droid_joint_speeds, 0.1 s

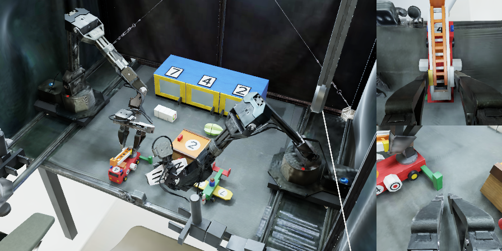R joints 40 39 11 -82 63 136, -162 12 24, 54 72 -44, 80 -60 0, 5. L joints -6 14 28 127 -56 -64, -180 118 69, -67 -2 -74, -3 100 0, 35. Camera -963 -468 1076, 67 30 -68, 41 -91 0

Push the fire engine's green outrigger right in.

[0.00, -0.01, 0.00, 0.01, 0.01, -0.01, 0.95, -0.03, 0.04, -0.09, 0.12, -0.08, -0.02, 1.00]
